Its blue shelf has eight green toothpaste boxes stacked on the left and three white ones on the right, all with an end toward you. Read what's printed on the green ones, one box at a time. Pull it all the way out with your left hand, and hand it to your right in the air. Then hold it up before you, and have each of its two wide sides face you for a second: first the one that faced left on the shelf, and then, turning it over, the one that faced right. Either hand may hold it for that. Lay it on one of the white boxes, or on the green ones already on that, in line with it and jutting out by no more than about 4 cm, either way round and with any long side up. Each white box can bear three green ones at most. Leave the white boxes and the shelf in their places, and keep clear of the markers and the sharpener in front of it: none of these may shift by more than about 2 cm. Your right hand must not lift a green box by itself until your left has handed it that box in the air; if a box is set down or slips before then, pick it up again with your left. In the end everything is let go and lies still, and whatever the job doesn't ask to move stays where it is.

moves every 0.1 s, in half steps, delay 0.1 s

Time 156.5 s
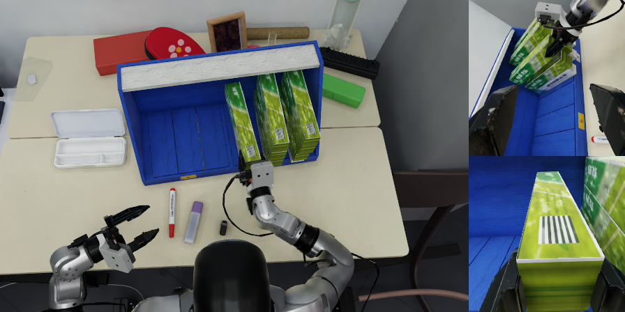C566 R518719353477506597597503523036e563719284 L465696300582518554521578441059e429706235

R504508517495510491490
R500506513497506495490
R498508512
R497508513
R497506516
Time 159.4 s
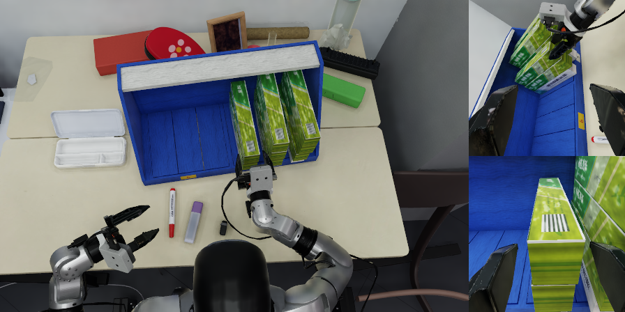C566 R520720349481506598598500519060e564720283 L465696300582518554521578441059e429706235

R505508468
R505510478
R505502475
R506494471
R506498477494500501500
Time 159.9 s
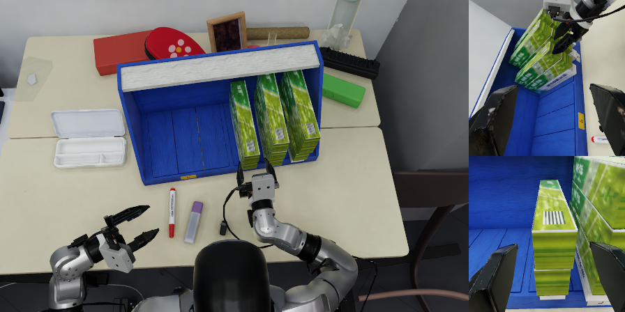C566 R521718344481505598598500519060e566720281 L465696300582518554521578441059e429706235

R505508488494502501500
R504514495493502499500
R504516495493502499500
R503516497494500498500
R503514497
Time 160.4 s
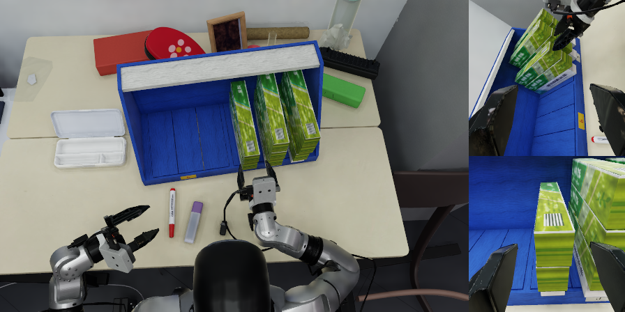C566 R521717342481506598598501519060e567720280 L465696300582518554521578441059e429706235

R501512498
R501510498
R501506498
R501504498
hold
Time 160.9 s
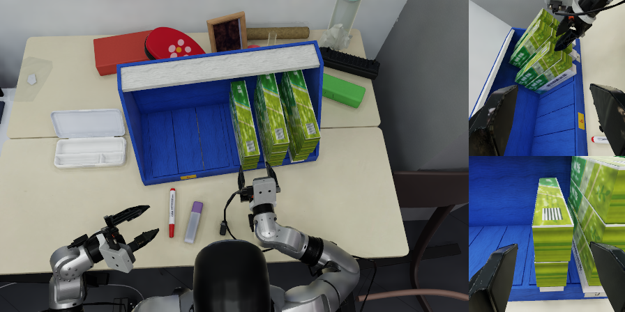C566 R521719342481508598598500519060e567720280 L465696300582518554521578441059e429706235

hold
hold
hold
hold
hold
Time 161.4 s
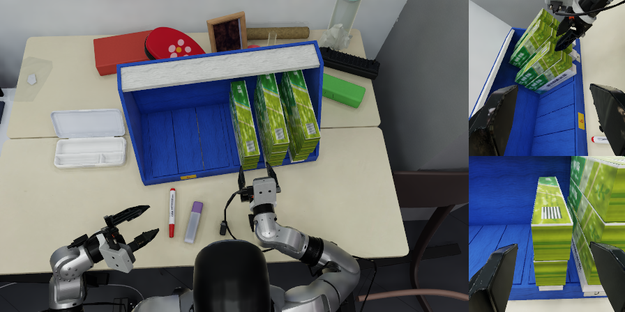C566 R521719342482508598598500519060e567720280 L465696300582518554521578441059e429706235

hold
hold
hold
hold
hold
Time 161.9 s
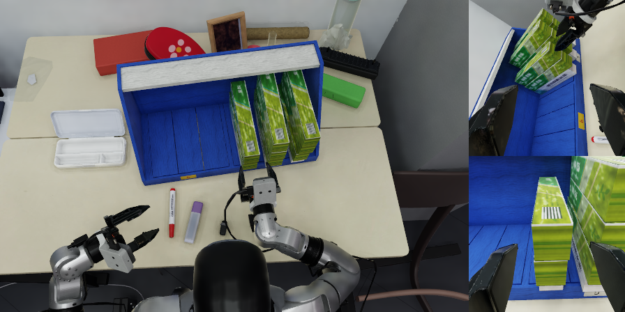C566 R521719342481508598598500519060e567720280 L465696300582518554521578441059e429706235

hold
hold
hold
hold
hold
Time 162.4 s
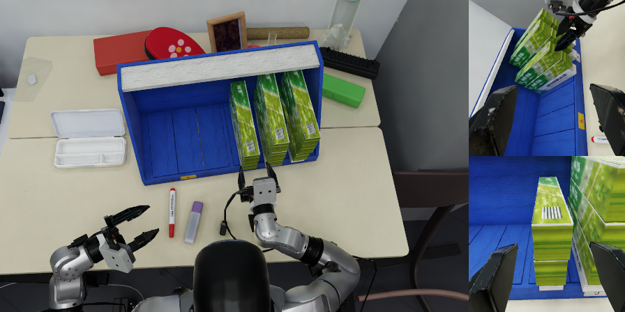C566 R521719342481508598598500519060e567720280 L465696300582518554521578441059e429706235

done
